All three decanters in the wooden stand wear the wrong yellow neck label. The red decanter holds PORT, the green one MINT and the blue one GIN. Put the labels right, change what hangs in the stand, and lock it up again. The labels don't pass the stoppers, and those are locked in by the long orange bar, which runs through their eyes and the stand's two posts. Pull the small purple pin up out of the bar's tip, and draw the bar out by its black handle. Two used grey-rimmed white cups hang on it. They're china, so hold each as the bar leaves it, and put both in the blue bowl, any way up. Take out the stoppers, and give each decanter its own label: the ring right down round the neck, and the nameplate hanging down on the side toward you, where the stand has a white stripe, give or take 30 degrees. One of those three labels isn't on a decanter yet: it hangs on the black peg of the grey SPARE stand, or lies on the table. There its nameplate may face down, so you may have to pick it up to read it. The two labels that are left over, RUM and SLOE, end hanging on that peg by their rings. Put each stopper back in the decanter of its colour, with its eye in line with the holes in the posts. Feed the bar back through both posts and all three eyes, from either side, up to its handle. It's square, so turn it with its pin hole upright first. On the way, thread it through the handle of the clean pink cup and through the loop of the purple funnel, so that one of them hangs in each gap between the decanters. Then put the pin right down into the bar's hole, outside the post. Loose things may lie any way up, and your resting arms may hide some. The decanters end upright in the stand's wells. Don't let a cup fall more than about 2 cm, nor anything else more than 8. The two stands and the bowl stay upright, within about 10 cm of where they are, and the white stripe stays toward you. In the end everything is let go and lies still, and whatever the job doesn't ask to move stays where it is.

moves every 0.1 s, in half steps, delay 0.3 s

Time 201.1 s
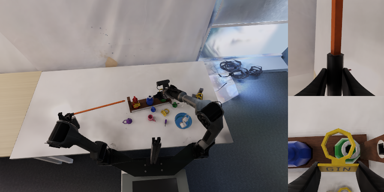C559 R530727389484591537594502535047 L369731351490545589514589457020

R446504476480496494500
R455506481484496495500
R461506483486496493500
R469508486486498493500
R473508486486498495500
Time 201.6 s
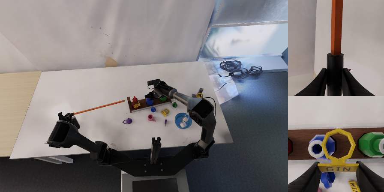C559 R517725386486596524593504536047 L369731351490545589514589457020

R477510486488498495500
R485510489492498497500
R491516491
R494520494
R496526496
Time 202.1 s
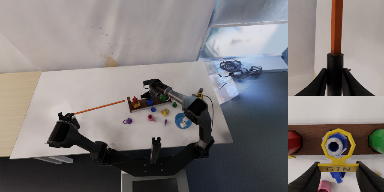C559 R511725384488598517593505537047 L369731351490545589514589457020

R496526496
R496522496
R496518496
R496516496
R496516496
